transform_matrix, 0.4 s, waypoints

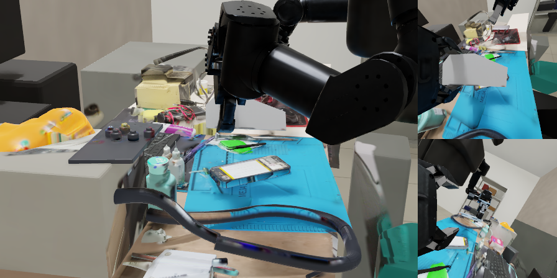R 233 -204 224, 0 100 0, 51 0 -86, 93. L 268 29 157, 25 -53 -81, -21 79 -58, 76. Camera 56 1077 524, 21 -91 -37, -98 -22 0
right matrix: 0.862 0.507 0.004 0.233 -0.005 0.001 1.000 -0.204 0.507 -0.862 0.003 0.224; gripper: 0.093
left matrix: -0.945 -0.215 0.249 0.268 -0.318 0.789 -0.525 0.029 -0.083 -0.575 -0.814 0.157; gripper: 0.076

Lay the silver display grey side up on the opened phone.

right matrix: 0.864 0.504 0.004 0.233 -0.004 0.000 1.000 -0.204 0.504 -0.864 0.002 0.224; gripper: 0.094
left matrix: -0.845 -0.524 0.107 0.268 -0.535 0.829 -0.163 0.029 -0.003 -0.195 -0.981 0.114; gripper: 0.061
